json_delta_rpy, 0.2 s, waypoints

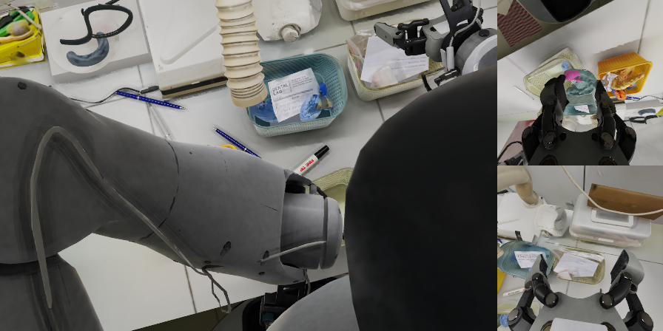R 461 -252 192, 81 10 -58, 13 -99 1, 121. L 209 36 136, 5 -5 -100, 38 93 -3, 50. Camera 152 102 946, 20 -6 -98, -30 -95 0

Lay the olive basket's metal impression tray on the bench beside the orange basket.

{"left": {"position": {"x": -8.3, "y": 36.6, "z": -1.2}, "rotation": {"roll": 0.1, "pitch": 0.0, "yaw": 0.1}, "grip": 0.07}}
